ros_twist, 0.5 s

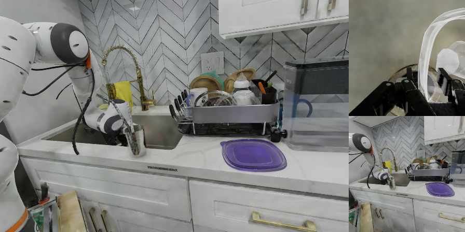R 429 427 54, 3 25 -97, 6 97 25, 41. Camera 184 -480 557, 53 78 -33, 80 -59 -11

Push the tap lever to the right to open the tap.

twist: {linear: {x: 0.074, y: -0.109, z: 0.188}, angular: {x: -0.05, y: -0.32, z: 0.53}}
gripper: {position: 0.040}
